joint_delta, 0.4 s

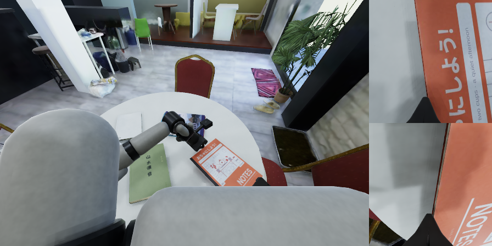R joints -41 89 -115 -140 -75 39 -29, 216 -196 52, 40 3 -92, 67 67 31, 0. L joints -17 34 -43 -120 35 67 -11, 419 -24 56, 11 -54 -84, -82 -53 23, 0. Torso joints 580. Base. Camera 64 60 590, 69 0 -72, 0 -100 0

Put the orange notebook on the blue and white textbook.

R471458577514542424458500 L504519552516518496494500 B500500500
